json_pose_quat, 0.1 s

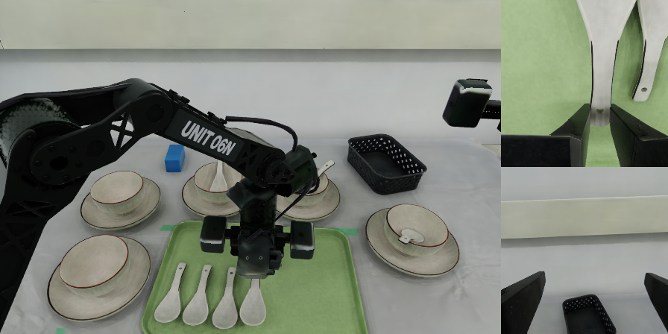R 382 -329 353, 100 -3 -2, -3 -100 -4, 83. L 294 19 55, 12 -1 -99, 7 100 0, 16. Camera -104 24 552, 81 1 -59, 2 -100 0
{"right": {"position": [0.382, -0.329, 0.353], "rotation": [0.002, -0.713, 0.026, -0.701], "gripper": 0.083}, "left": {"position": [0.294, 0.019, 0.055], "rotation": [0.058, 0.034, 0.998, -0.002], "gripper": 0.016}}

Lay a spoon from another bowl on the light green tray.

{"left": {"position": [0.294, 0.019, 0.051], "rotation": [0.059, 0.034, 0.998, -0.002], "gripper": 0.013}}
